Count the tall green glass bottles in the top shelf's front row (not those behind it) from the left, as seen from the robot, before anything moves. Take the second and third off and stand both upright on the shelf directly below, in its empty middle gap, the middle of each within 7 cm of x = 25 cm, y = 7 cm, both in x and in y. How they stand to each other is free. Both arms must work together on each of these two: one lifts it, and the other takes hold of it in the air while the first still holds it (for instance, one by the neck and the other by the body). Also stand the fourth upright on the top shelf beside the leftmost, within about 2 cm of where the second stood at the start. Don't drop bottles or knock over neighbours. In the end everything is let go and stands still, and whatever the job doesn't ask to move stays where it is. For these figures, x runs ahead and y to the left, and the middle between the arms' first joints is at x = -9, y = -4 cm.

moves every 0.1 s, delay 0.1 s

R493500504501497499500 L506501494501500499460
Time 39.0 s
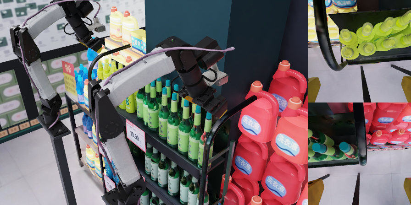C531 R537627444539588529561499421094 L425630581536590525561498421095

R486501507502495499500 L512502487501500498460
R472501513504490497500 L522502476503501496460
R461498520506485495500 L527500468505500494479
R449497528510481493500 L532498464506498492488
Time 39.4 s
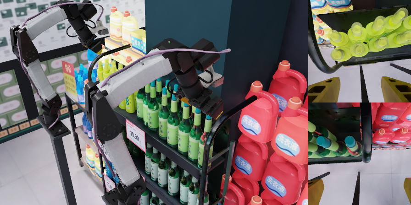C531 R530629446537587532567499426094 L431632574538589524556498417037

R444498533512478492500 L535497464507496491500
R441505537513480492500 L537498466507494490500
R442509540514483492500 L538499468507493490500
R446518542515490491500 L537498469506492489500
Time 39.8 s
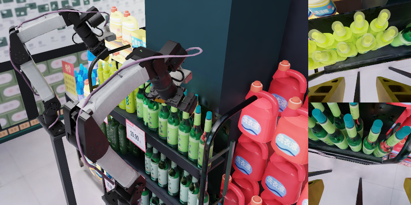C531 R507631457530582550586500448094 L443634558544586526551499414036

R452522542516497491500 L538496470507491489500
R459527543517505491500 L539498470507491489500
R465527545520512491500 L541501470507492490500
R469528547522515492500 L541502470506492490500
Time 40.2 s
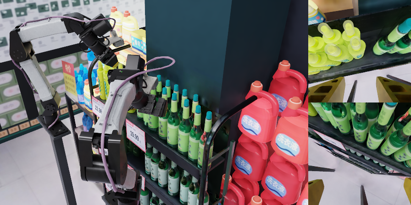C531 R486645469526576559593496463094 L455635544551581530550500413036

R469527548524517492500 L541500470506493489500
R468525550526517493500 L541499469506493489500
R464523551527515494500 L542495468507494488500
R462525551528514495500 L539491471506494488500
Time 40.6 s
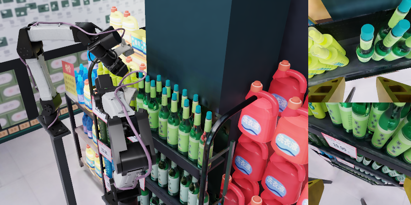C531 R471662481536567565591490459094 L467640531554577534550503413036

R461524550528513496500 L536487475505495487500
R460526549528512497500 L526486485504494488500
R461529548527512498500 L519486491503495490500
R463533546526512498500 L512486497503495492500
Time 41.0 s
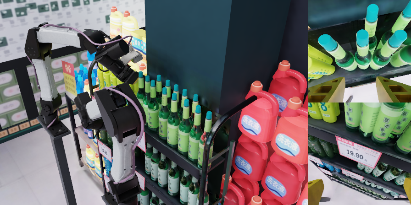C531 R457678495545554571588488453094 L476641523559571538551503414036

R464535545525512498500 L508487500502496494500
R464533545525512499500 L505488502502497495500
R466533543524513500500 L504489502501497496500
R473529535521513500500 L504490502501497496500
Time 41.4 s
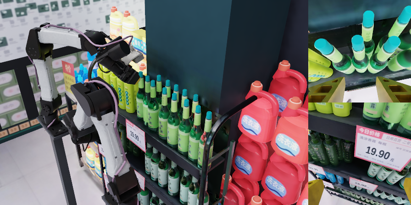C531 R446697507553542573583489446094 L477640522560570539552502415036

R479526528518512500500 L503490502501498497500
R488517518514510499500 L503490502501498497500
R493511511512508498500 L503490502502498497500
R498503504509506498500 L503490501501498497500
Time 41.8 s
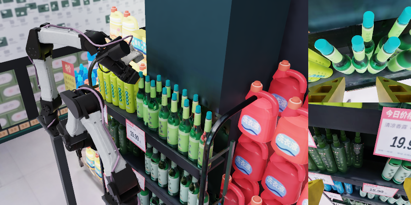C531 R439707516559535573579496438094 L477640522560570539552502415036

R500498500507504497500 L503490502501498497500
R501495499505503498500 L503490502501498497500
R501495499505503498500 L503491502502498497500
R501496499504503498500 L503490501502498497500
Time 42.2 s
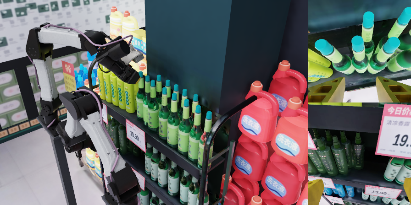C531 R439708516560533573578497437094 L477640522560570539552502415036

R501496499504502497500 L503491502501498497500
R501497498503502497500 L503491501501498497500
R502497497503502497500 L503491501501498497500
R502498497503502496500 L503491501501498497500
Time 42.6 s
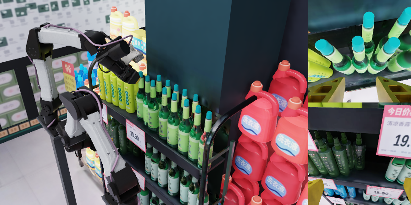C531 R439707516560532573577499437094 L477640522560569539553502415036

R502498497502502496500 L503491501501498497500
R502498497502502496500 L503491501501498497500
R502498497502502496500 L503492501501498497500
R502498497502502496500 L501495501
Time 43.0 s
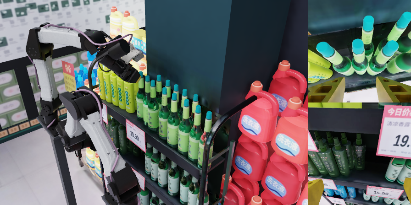C531 R439707516560532573577499437094 L478638523562568540554501416036

R502498497502502496500
R502498497502502496500
R502498497502502496500
R501499497502502497500
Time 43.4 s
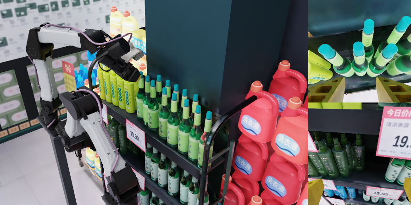C531 R439707516561531573577499436094 L478637523562567541554501416036

R501500498
hold
hold
hold
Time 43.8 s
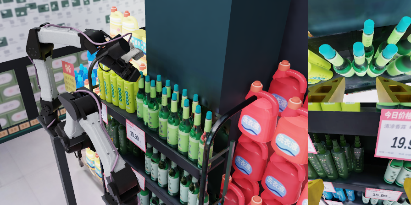C531 R439706516562529573576498435094 L478637523562567541554501416036

hold
L504506503499500503500
L508512506498500505500
L513520511496500507500
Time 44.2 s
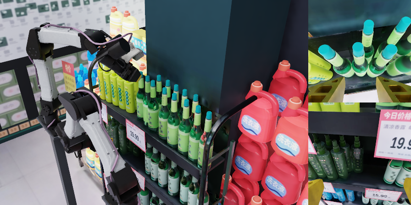C531 R439706516562529573576498435094 L479638523561567541554501416036

L515527514495501508500
L517528514496502506500
L519527511496503504500
L519526508497504502500
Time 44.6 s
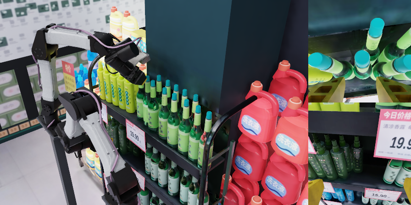C531 R439707516563529573576498435094 L484644528557572541557502418036

L519529508498504502500
L514527507499504503500
L511522505499504503500
L505516503499504503500
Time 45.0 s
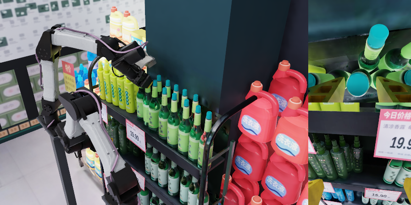C531 R439707516563529573576498435094 L489650530557572539556501417036

L501513502499503502500
L499513502499502503464
L498512502499502503464
L498511502499502503478
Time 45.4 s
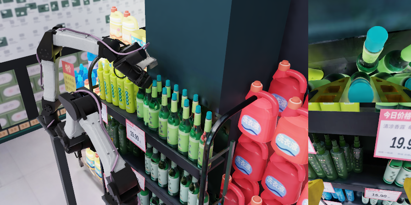C531 R439707516563529573576498435094 L490650530558572539556500417023

L498511501499502503478
L498511501499502503478
L498503501499502503490
L497496501499502503490
L497479500499502503490
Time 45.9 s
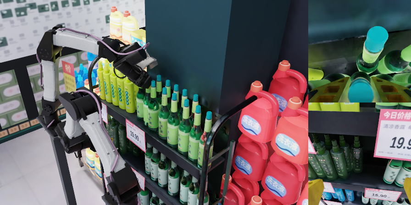C531 R439707516563529573576498435094 L490650530557572539555501417023

L496463500499502503490
L491449497
L485440495499501497490
L468452489500501497490
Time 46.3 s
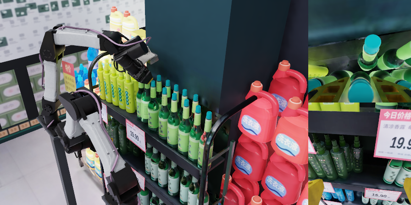C531 R439707516563529573576498435094 L489640529555575538555503416023

L452467481
L436480476
L427483477500498497490
L432494488500494496490
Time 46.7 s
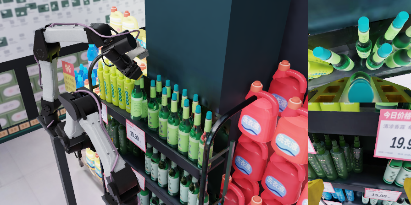C531 R439707516563529573576498435094 L474636519554577534550504413023

L441504498501490495490
L457524513502485494490
L469537523502482492490
L479546529502480490490
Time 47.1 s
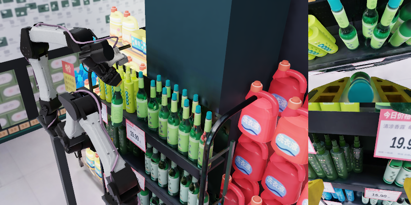C531 R439707516563529573576498435094 L456645517550578539556506417023

L486547530501480488490
L494538527500481485490
L498530524499483484490
L502515521500486484490
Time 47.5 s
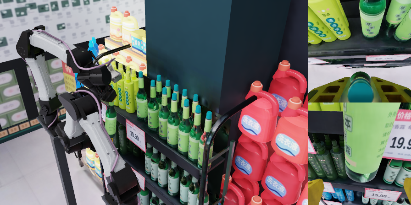C531 R439707516563529573576498435094 L450665523543576548568507427023

L504504519500488484490
L502502513501492490490
L497506510501495497490
L496504510502496499490
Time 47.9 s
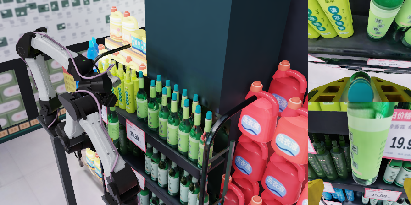C531 R439707516563529573576498435094 L450670525545575549573501432023

L496502510503497500490
L496501509503498499490
L496500509503498499490
L497499509503498499490
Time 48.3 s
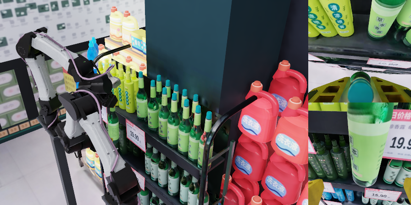C531 R439707516563529573576498435094 L450671525544575549574501432023

L497498509503498499490
L497498509503498499490
L497498509503498499490
L497498509503498499490
L497498509503498499490
L498497508502498499490
L499496507502498498490
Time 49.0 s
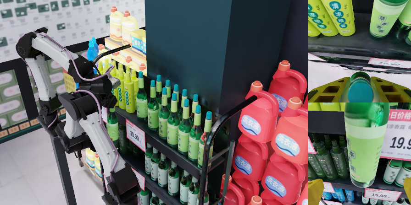C531 R439707516563529573576498435094 L449671526543575550574502433023

L499495505
L499495504
L499495503
L500495503
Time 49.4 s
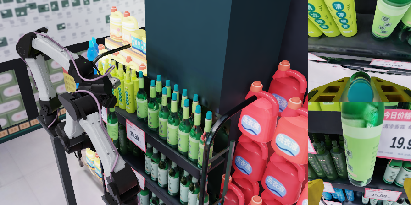C531 R439707516563529573576498435094 L449671527543575551575502434023

L500495503
L500495503
L500495503
L500495503
L500495502
L500496502
L500498501
hold
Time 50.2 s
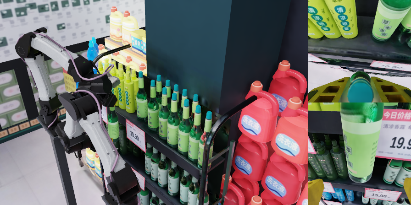C531 R439707516563529573576498435094 L449670527544573552575502434023

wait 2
R504499506
R509498512499500501500
R514497520499500501483
R519498526498499502483
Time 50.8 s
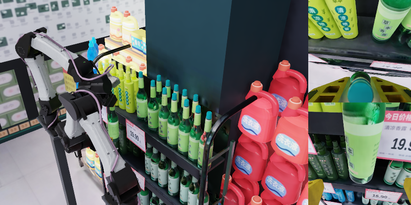C531 R440706518563528573576497435087 L449670528544573552575502434023

R520499528498499503491
R517500528499498503500
R510501523499497502500
R505502519500496502500
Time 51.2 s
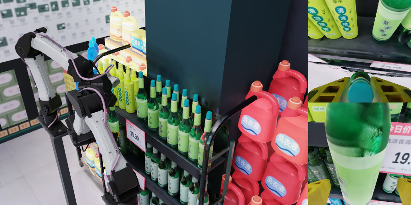C531 R448705525565529571574497433078 L449670528544573552575502434023

R501501514500496503460
R499500510500496503460
R498500507500497503460
R499500505500498502460
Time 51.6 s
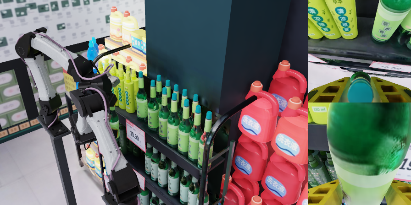C531 R449705527563529572576497435046 L449670528544573552575501434023

R499501505500498502460
R499501505500498503460
R499501505500498503490
R499501505500498502490
R499501505500498502490
R499501505500498503490
R499501505500498503490
R499501505500498503490
R499501505500498502490 L499500500500501501528
R499501505500498503490 L499499500500501501528
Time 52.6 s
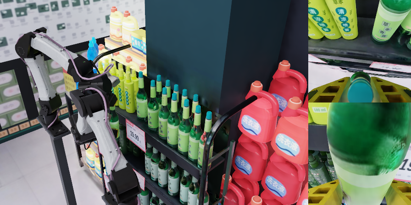C531 R449706527563529572576497435046 L449670528544573552575501434025

R499500505500498502490 L499495499500502501524
R500494505502500502490 L499494497500505501500
R502494506504501500490 L499486495500510501500
R503499506505502498490 L500477494500514500500
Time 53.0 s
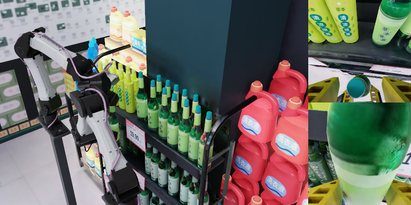C531 R448709526561533572577493437046 L449667529547570553574501433049

R505512508505503493490 L500466493501520500500
R506520510506504490490 L501459491502525500500
R508525512508506486490 L510458483502525500500
R509525513510507483490 L518462476501523501500
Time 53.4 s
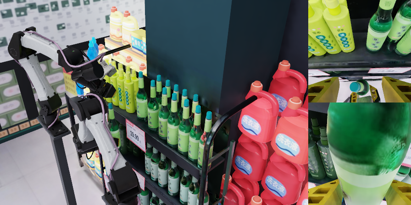C531 R449724526563531571577480440046 L449653529560565546561500421049

R511522514512508481490 L531473465500518504500
R512520514513508481490 L539481458499513506500
R517512516513509484490 L544492457498510507485
R521504519514509487490 L542498460497508508485
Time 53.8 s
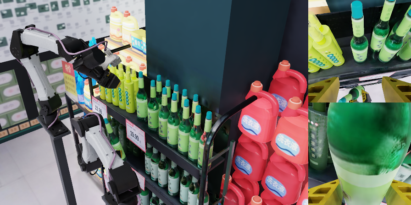C531 R452744527569516571570461440046 L461642521565563542553502415044

R528491523514508493490 L540502469496507508491
R533482527514506498490 L539502474495506508500
R530479525513504502490 L538505480495506508500
R524483526513502504490 L537507484495506508500
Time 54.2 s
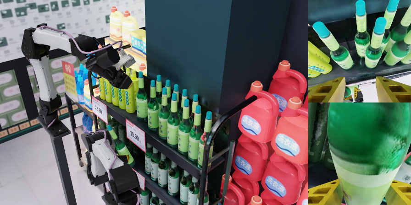C531 R463749531575507565561456434046 L474640514564565541551504414035

R512491522512498506490 L529512487495506508500
R505498518511497506490 L521515486495506508500
R501502514510496506490 L512504489495505503500
R500504515510496506490 L508490492495503498500
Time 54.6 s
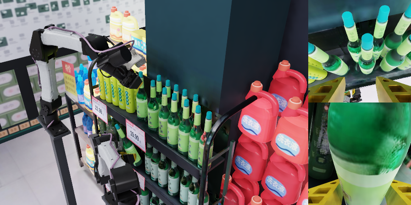C531 R468752534577506564560458432046 L481640514562567541550506414035

R501503514510496510490 L506489493495503498500
R503503514510497513490 L505492493495503498500
R507498513511498518490 L504498494496503500500
R509495512511499521490 L503500494496503500500
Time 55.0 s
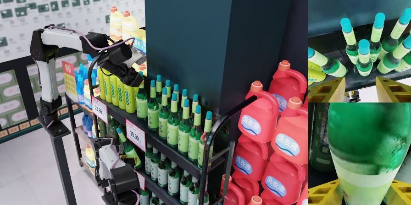C531 R469757534576509565564467430046 L481637514564566540550504413035

R510496511508498522490 L503500494496503500500
R509498512507497524490 L503500494496503500500
R509499511507497524490 L503500494496503500500
R508500511506497525490 L503500494496503500500
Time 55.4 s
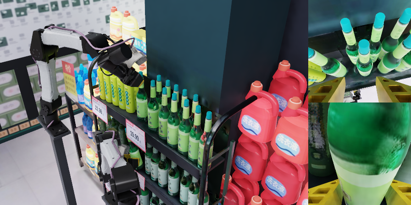C531 R472757534574518565567481428046 L481637514564566540550505413035

R506500511505497521490 L503500494496503500500
R503500510504497518490 L503500494496502500500
R500499510503497513490 L502500494496502500500
R497498509501496509490 L502499494497502500500
